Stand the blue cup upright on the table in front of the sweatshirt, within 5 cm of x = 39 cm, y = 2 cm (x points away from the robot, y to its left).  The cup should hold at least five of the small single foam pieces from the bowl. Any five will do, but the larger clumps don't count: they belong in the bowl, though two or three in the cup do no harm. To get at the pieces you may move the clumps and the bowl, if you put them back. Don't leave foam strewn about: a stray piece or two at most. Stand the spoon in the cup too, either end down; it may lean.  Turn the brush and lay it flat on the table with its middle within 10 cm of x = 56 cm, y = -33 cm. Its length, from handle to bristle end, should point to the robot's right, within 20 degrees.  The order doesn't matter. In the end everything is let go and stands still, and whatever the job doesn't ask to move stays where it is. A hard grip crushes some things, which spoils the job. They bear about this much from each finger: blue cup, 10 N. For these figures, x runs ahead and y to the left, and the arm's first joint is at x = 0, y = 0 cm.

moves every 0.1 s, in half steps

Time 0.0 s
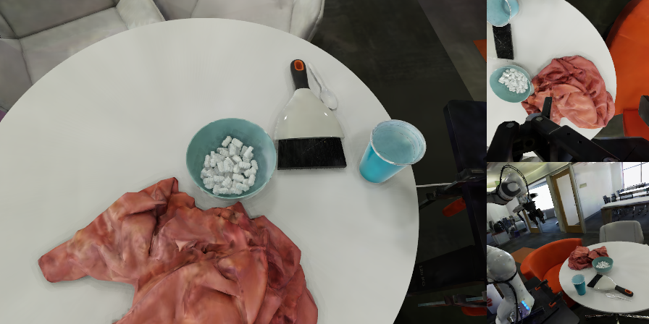C563 R564530254483598510511512401087e692471281

R499526514505490490500
R500554527506480480500
R500560533507478478500
R498572542508474473500
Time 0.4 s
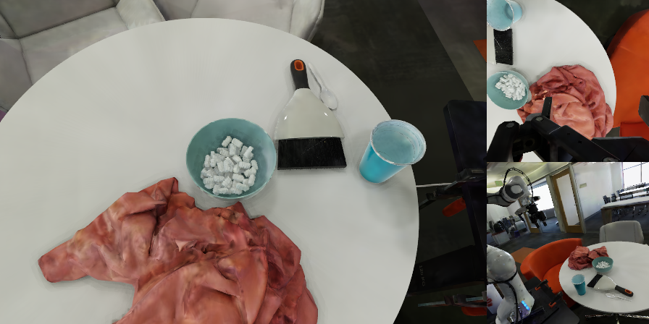C563 R565535256488599511517514402087e690470281

R497574547510472472500
R497570544509472475500
R497574544510472472500
R498578545510470472500
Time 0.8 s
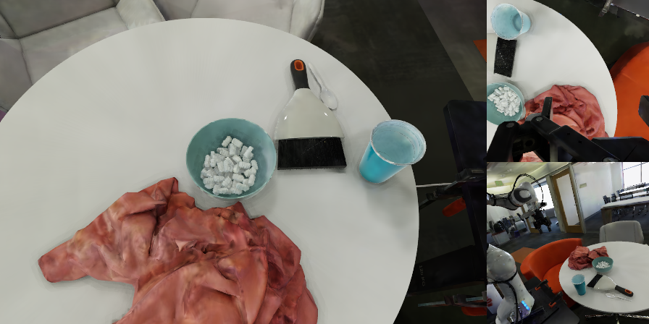C563 R565548263501599516532515407087e681467281

R497572541508472473500
R497574544510468472500
R493576545510466469500
R493560537508472476500
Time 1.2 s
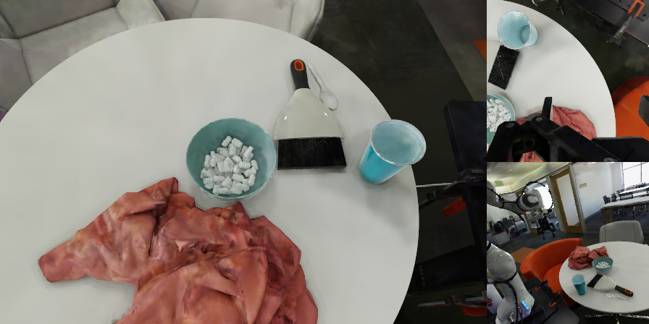C563 R566559269512597521547513413087e671464281

R491564538510470472500
R491568541510466469500
R489550532508472476500
R486556535508472476500
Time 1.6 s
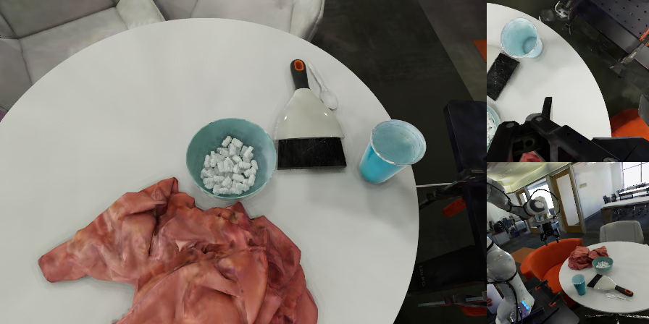C563 R567569274522593529561510421087e661462281

R483560540509472475500
R482554536509474478500
R480564540514474479500
R478570544521472481500
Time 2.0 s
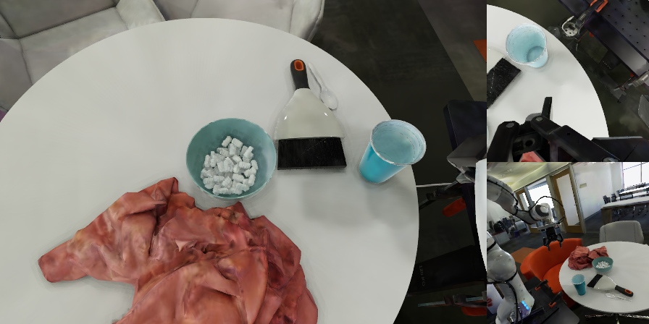C563 R567578280529588538571507430087e650462280

R480562540519474485500
R481568539522470482500
R481572539525468483500
R483556529519474485500
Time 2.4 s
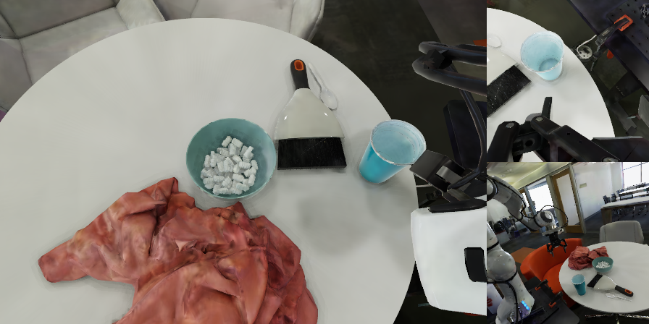C563 R566589286530580552581507442087e639463279

R485562531520474487500
R483568535522474485500
R482562533522476488500
R483572535523478487500
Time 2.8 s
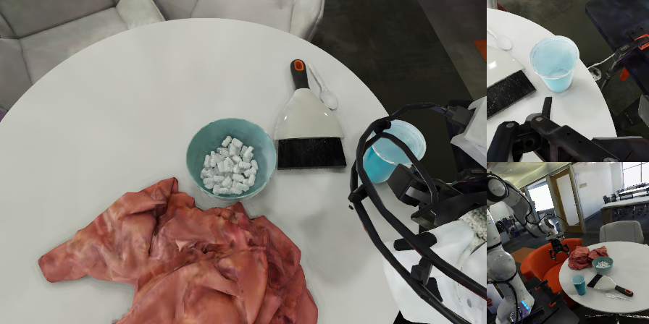C563 R566598292529571564589505454087e628466278

R482578536525478488500
R480576535523478490500
R480582535525476488500
R480582535525476488500
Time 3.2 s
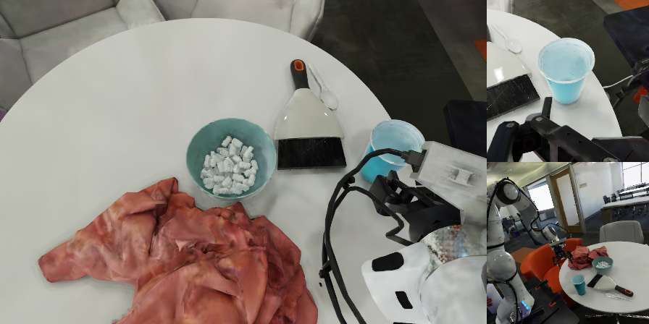C563 R566607297526563574593503465087e617471277

R480574532523478490500
R483560535519484494500
R486544535516490496500
R486530535511494500500
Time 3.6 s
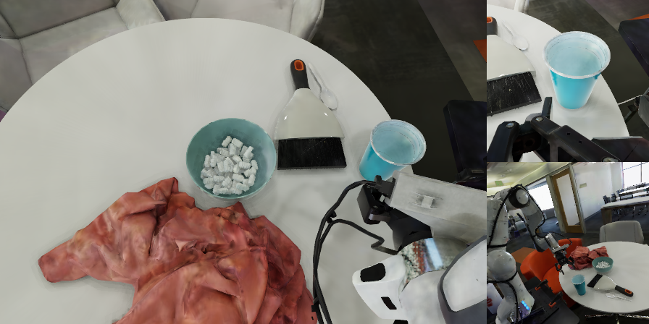C563 R566619303522554581597498475087e605478275

R486520532510496502500
R486514526508496503500
R486512521507498505500
R489512518504498504500
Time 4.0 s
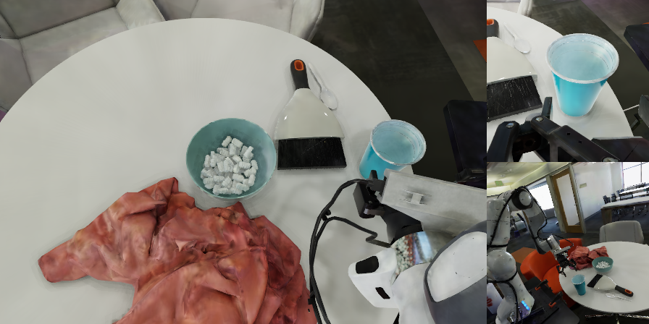C563 R566622307521551583597498477087e602480275

R488512517504498504500
R488512517504498504500
R489512515504498504500
R488510511503498506500
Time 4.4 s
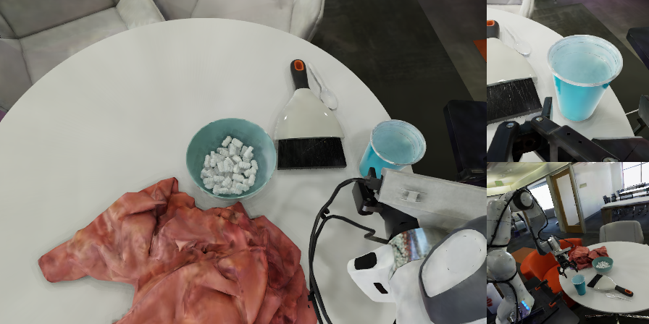C563 R566623309521550584597497478087e601481275

R487506507501500507500
R487504504501500507500
R487502504501500507500
R487502504501500507500
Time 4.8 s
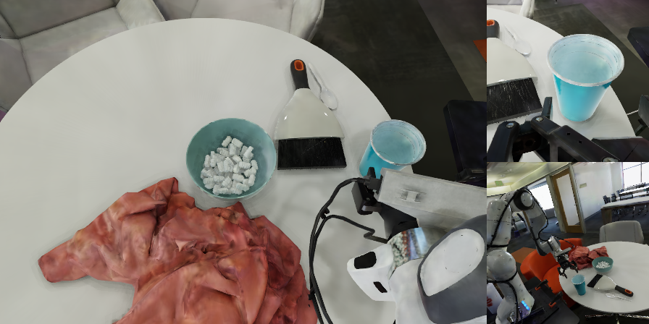C563 R566623309521550584597497478087e600482275

R487502504
R489500502
R493500501
R496500498
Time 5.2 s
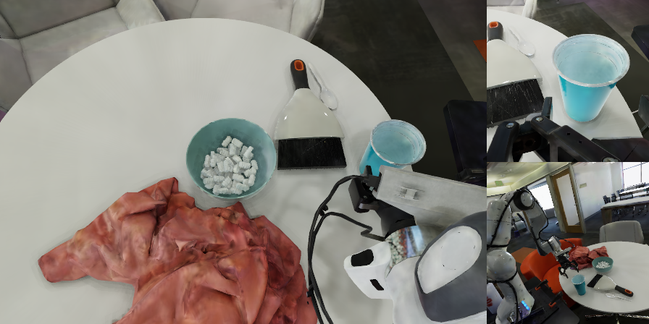C563 R565623310519550584597500478087e600482275

hold
hold
hold
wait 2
R505514523
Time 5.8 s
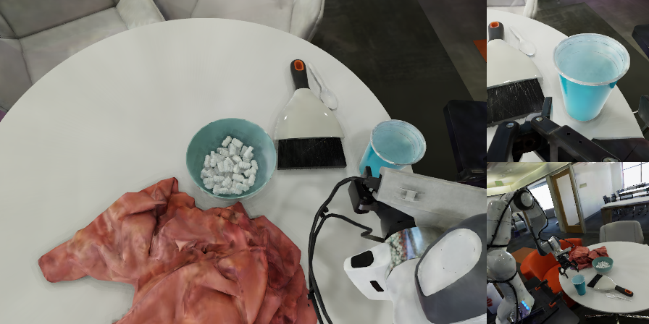C563 R564624309519550585598500478087e600482275

R510530546
R515540560
R522544562
R522540553
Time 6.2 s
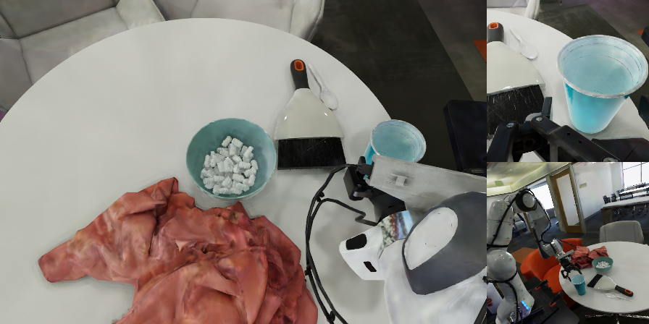C563 R565628317518549585598501479087e597485276

R518528535
R516520526
R513516520
R512514522
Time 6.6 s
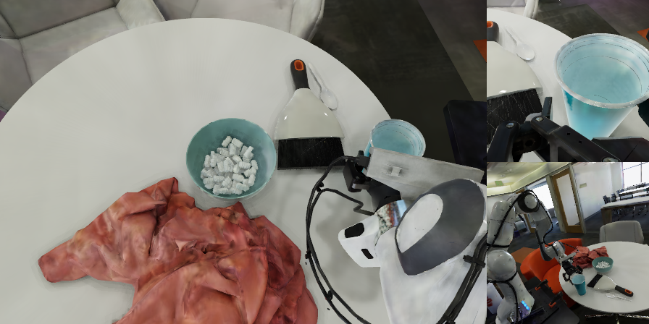C563 R566632322518549585598501479087e595487278

R512514522
R513514520
R513514520
R515514519
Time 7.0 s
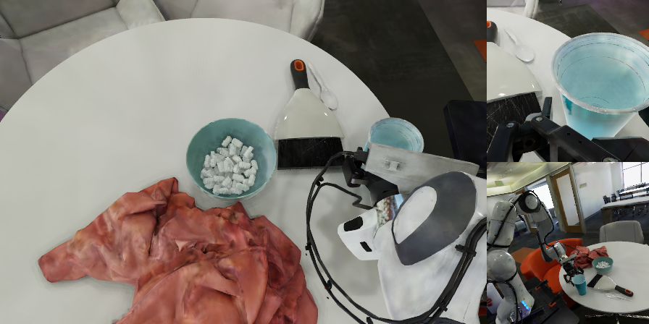C563 R566633324518549585598501479087e594488279

R513514518
R511510512
R511508506
R508504503
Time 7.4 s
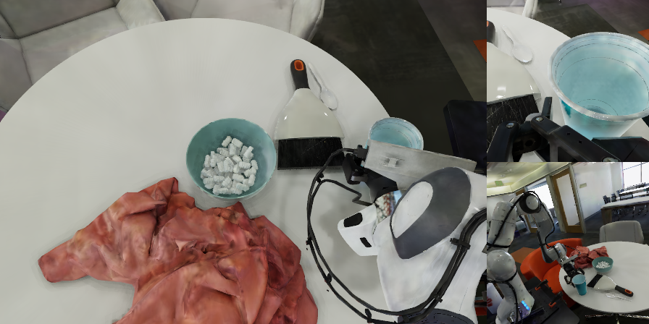C563 R567634326518549585598501479087e593488279

R507504502
R507502502
R507502502
R507502502
R507500502
R506500497
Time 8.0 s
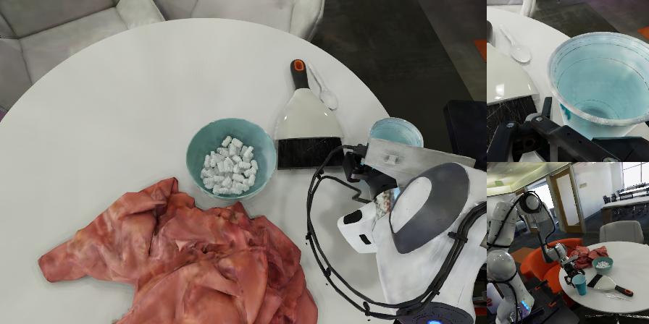C563 R568635327519550585597500478087e593489280

R504498496
R502498496
R500496497
R500496500
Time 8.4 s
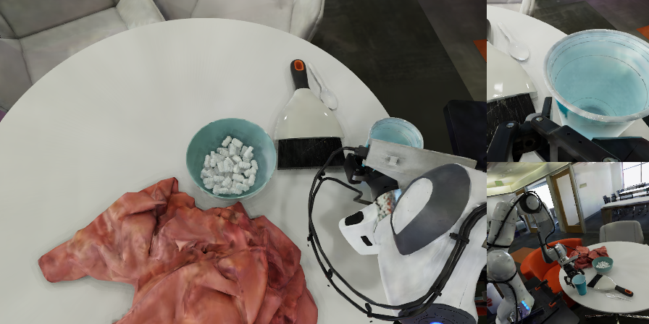C563 R568635326519550584597500478087e593488281

R500494500
R500494500
R500494500
R500494500
R501496501
hold
R501498501501500499494
R500498500501500499494
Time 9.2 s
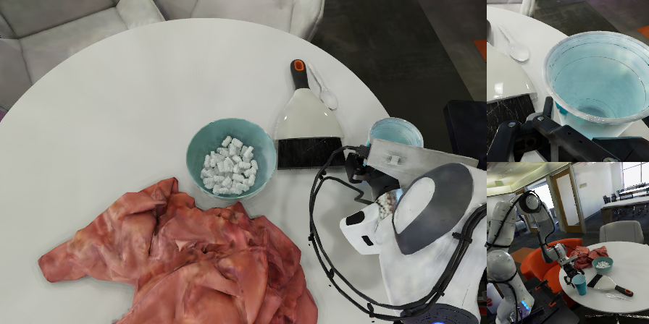C563 R568635326519550584598500478083e593488281

R499500501501500499495
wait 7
R499494499
R499488499
R499480499
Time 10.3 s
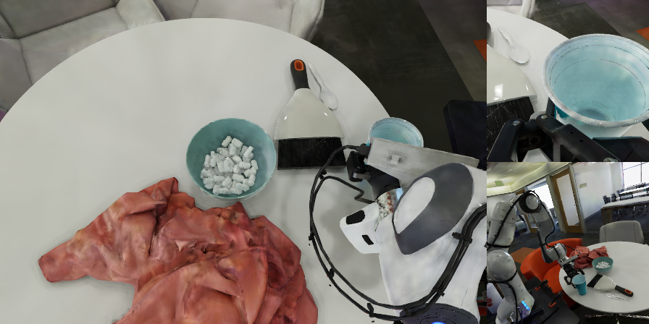C563 R568634326519549585597500478081e593488281

R497474497
R499466496
R502458496
R502436482497498497500
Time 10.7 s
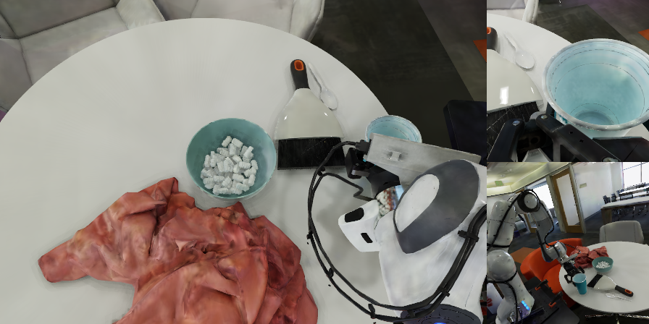C563 R567632327518549585598502478081e595486281

R501414469
R495428442497494497500
R489450420496490498500
R490474419497490497500
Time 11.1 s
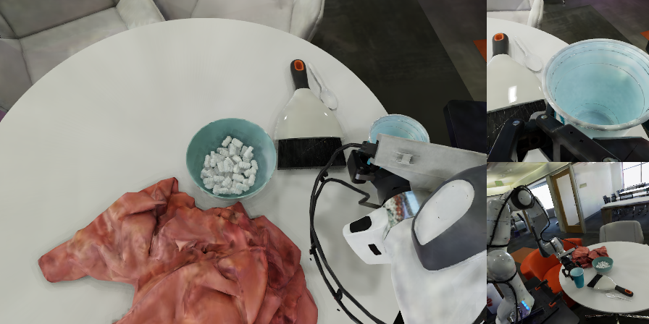C563 R564622319516550585598502481081e601480279

R489490415499490496500
R485498413499490496500
R480502423499492496500
R473504418499490496500
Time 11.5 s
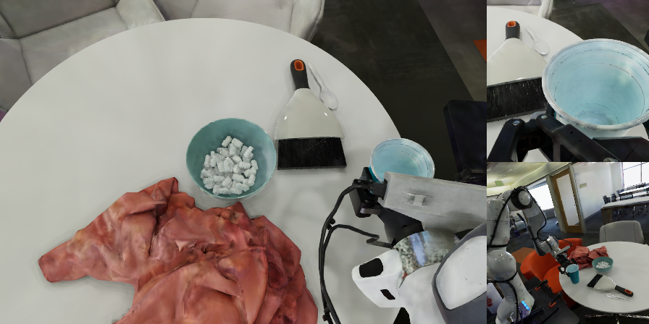C563 R561621307510550586599502487081e602480274

R472508414500490494500
R475512420500492494500
R474520415500492494500
R475526420500492494500
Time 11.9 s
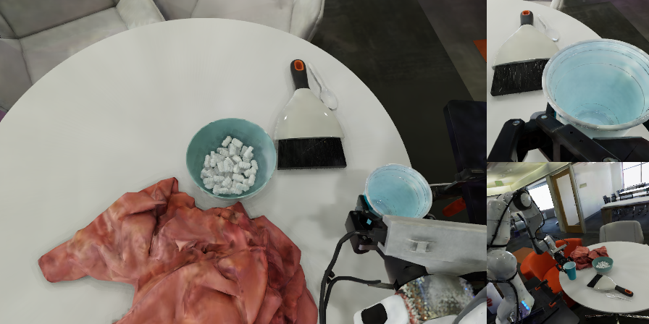C563 R557621295505550586600502493081e601482270

R475528425500492494500
R484524447500496494500
R491534467
R495542483
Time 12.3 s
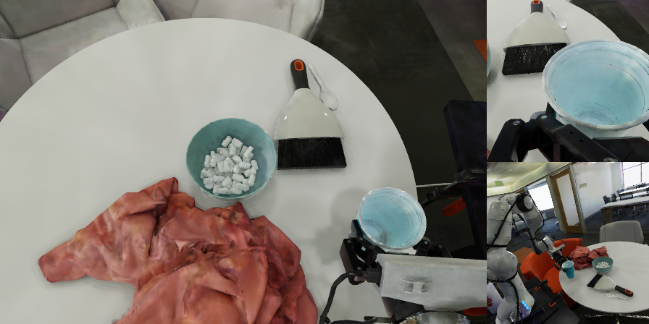C563 R555624288502551586600501497081e599485266

R498546489
R498544491
R498540491
R496536493
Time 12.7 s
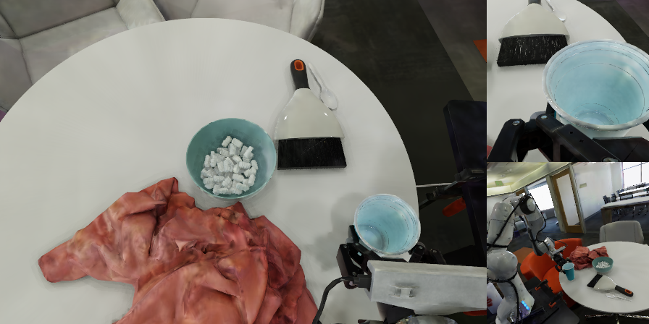C563 R555628287504551586600499496081e596488266

R495534494
R493534493
R493534493
R493528495
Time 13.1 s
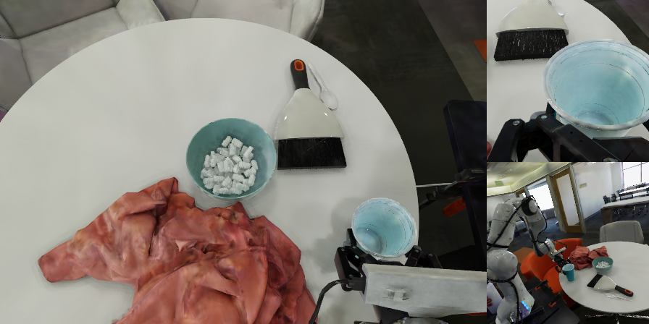C563 R555632286505551586600498496081e594490265

R493522495
R494516497
R493514498
R493512498
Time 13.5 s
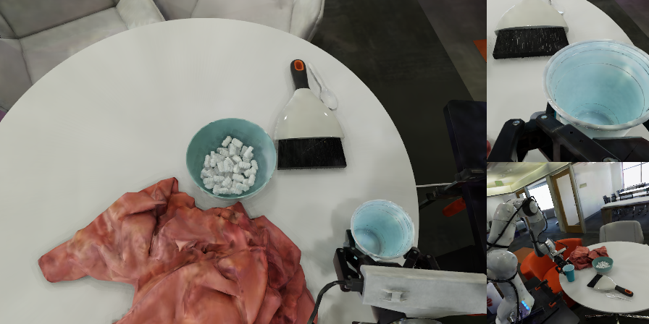C563 R555633286505550586600499495081e593491265

R494512497
R494510497
R497508497
R499506499
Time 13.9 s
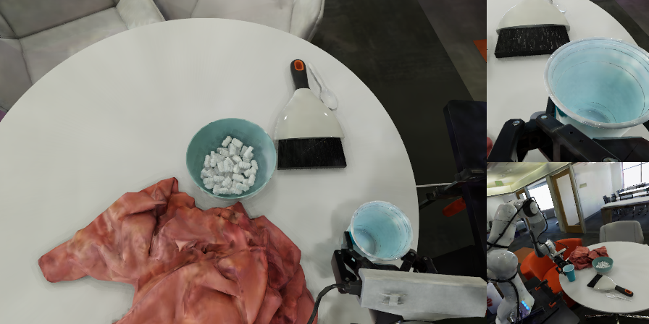C563 R555634286504550587600500495081e592493263

hold
hold
hold
hold
R501498501500500500507
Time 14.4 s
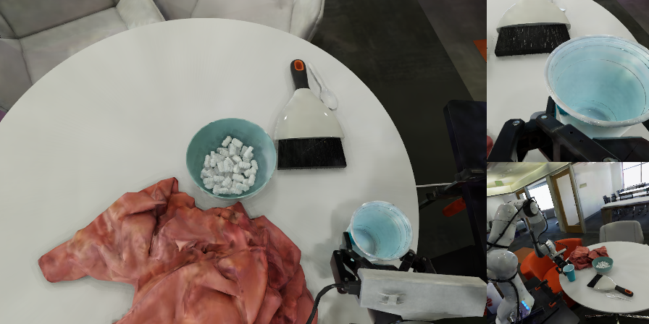C563 R554634286504550586600500495082e592493263

R501498501500500500507
R501498501500500500505
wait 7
R500490489
R500484476
